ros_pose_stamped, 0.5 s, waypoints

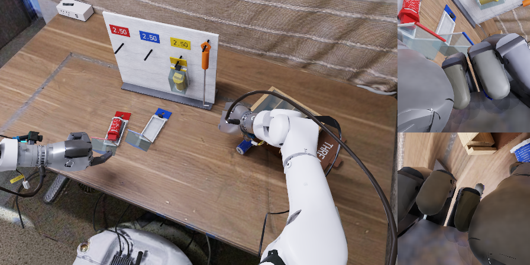R 636 -266 80, 40 -16 -90, -37 -93 0, 46, tips -17 -139 238, -14 -190 237, 4 -138 136, 28 -137 128, 37 -151 114. L 426 119 115, 88 15 -45, 17 -99 0, 70, tips -64 130 223, -62 209 223, -24 140 125, -1 144 121, 16 150 113. Camera 84 -330 901, 52 18 -84, 33 -94 0
right_pose: {position: {x: 0.6361, y: -0.2659, z: 0.0796}, orientation: {x: 0.958, y: -0.185, z: 0.216, w: 0.041}}
right_gripper: {position: 0.0455}
right_thumb: {thumb_x: -0.0169, thumb_y: -0.1386, thumb_z: 0.2376}
right_index: {index_x: -0.0142, index_y: -0.1898, index_z: 0.2372}
right_middle: {middle_x: 0.0036, middle_y: -0.1384, middle_z: 0.1359}
right_ring: {ring_x: 0.0283, ring_y: -0.1367, ring_z: 0.1277}
right_little: {little_x: 0.0365, little_y: -0.1509, little_z: 0.1139}
left_pose: {position: {x: 0.4262, y: 0.1189, z: 0.1147}, orientation: {x: -0.849, y: -0.073, z: -0.522, w: 0.044}}
left_gripper: {position: 0.0697}
left_thumb: {thumb_x: -0.0637, thumb_y: 0.1295, thumb_z: 0.2233}
left_index: {index_x: -0.0622, index_y: 0.2091, index_z: 0.2235}
left_middle: {middle_x: -0.0243, middle_y: 0.1405, middle_z: 0.1247}
left_ring: {ring_x: -0.0007, ring_y: 0.1441, ring_z: 0.1212}
left_little: {little_x: 0.0161, little_y: 0.1503, little_z: 0.1133}

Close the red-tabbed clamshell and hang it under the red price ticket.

right_pose: {position: {x: 0.6402, y: -0.3030, z: 0.0586}, orientation: {x: 0.954, y: -0.206, z: 0.212, w: 0.044}}
right_gripper: {position: 0.0484}
right_thumb: {thumb_x: -0.0168, thumb_y: -0.1387, thumb_z: 0.2376}
right_index: {index_x: -0.0141, index_y: -0.1896, index_z: 0.2371}
left_pose: {position: {x: 0.4255, y: 0.1185, z: 0.1145}, orientation: {x: -0.849, y: -0.073, z: -0.522, w: 0.044}}
left_gripper: {position: 0.0724}
left_thumb: {thumb_x: -0.0636, thumb_y: 0.1297, thumb_z: 0.2233}
left_index: {index_x: -0.0620, index_y: 0.2088, index_z: 0.2235}
left_little: {little_x: 0.0161, little_y: 0.1504, little_z: 0.1132}
